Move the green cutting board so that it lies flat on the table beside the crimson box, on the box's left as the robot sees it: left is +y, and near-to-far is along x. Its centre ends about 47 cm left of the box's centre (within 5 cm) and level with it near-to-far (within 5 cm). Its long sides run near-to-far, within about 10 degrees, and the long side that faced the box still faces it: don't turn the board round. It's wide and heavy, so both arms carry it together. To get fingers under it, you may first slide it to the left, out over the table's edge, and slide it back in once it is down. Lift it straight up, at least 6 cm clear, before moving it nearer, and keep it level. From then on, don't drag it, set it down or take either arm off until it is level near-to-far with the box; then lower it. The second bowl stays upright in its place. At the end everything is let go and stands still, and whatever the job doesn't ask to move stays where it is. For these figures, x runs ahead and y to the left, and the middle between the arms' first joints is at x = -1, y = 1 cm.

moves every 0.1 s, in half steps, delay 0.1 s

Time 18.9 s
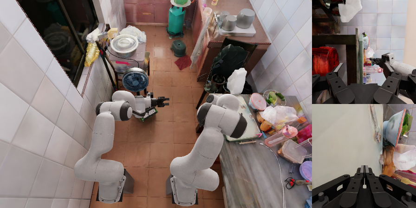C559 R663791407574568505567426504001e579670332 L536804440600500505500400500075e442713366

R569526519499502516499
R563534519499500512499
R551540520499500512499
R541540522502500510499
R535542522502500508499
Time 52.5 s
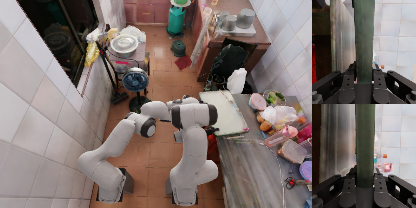C559 R623791367598507520506400504024e547669337 L612793424600505507505400504025e479726352

R502450506509496486490 L496448500507504488490
R502450508511496486490 L498446502509504488490
R504456506509496488490 L500454500506504490490
R502468502506498492490 L500470496504504492490
R502484498504498494490 L502488492
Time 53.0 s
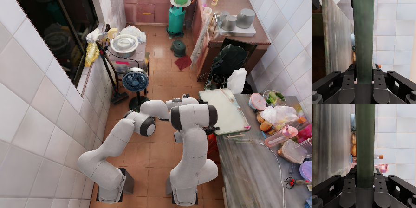C559 R623785368598501521501400501025e546668336 L611785425600501507501400500025e478723352

R502496498 L502502492
L502510494
R500504504 L502510496
R500504506 L502508500
R502504508 L502506502
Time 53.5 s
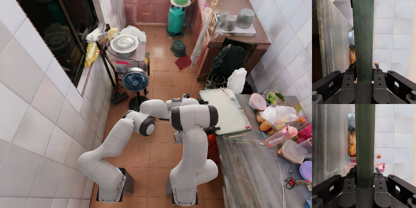C559 R623785367598501521500400501025e546667335 L611785424600500506500400501025e478722352

R502504508 L502506502
R502504506 L502506500
R502504506 L504506500
R502502506 L504506500
R502502506 L504506500
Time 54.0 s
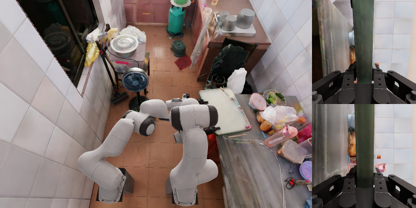C559 R623785367598501522501400501025e546667335 L611785424600500506500400500025e478722352

R500500506 L504504500
R500500506 L504504500
R500498506 L504502500
R500498504 L504502500
R500498504 L504500498
